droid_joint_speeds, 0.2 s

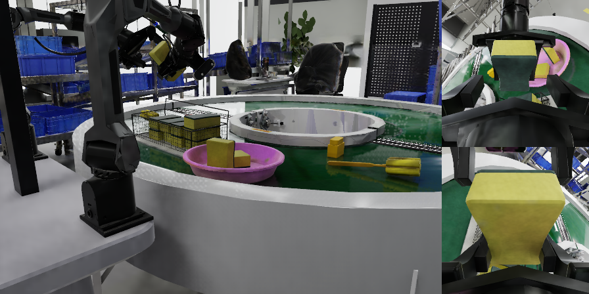R joints 18 94 -73 70 48 51, 352 -15 270, 32 84 -44, 80 1 60, 50. L joints -16 85 -71 -68 55 -57, 317 41 313, 29 -88 -38, -80 -1 -60, 84. Camera -315 -960 327, 65 72 -25, 74 -67 0

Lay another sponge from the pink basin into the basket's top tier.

[0.00, 0.00, 0.00, -0.01, 0.00, 0.00, 0.58, -0.01, -0.02, 0.04, 0.00, -0.04, -0.01, 0.01]
